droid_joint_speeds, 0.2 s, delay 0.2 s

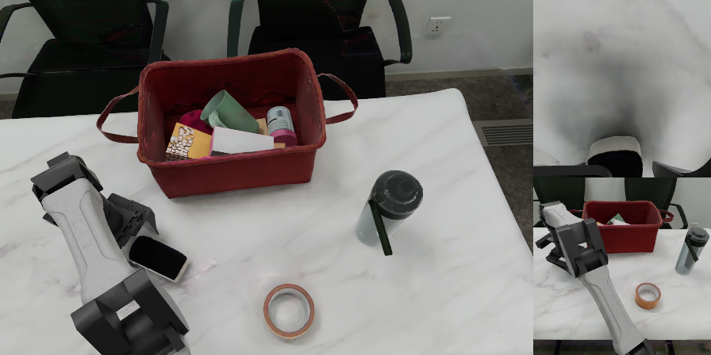R joints 36 151 142 -85 2 -29, 382 241 30, -2 -6 -100, 91 -42 1, 73. Camera 148 -12 765, 47 1 -88, 0 -100 -1

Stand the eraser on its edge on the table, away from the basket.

[-0.02, -0.09, -0.07, 0.02, -0.03, 0.00, 0.01]
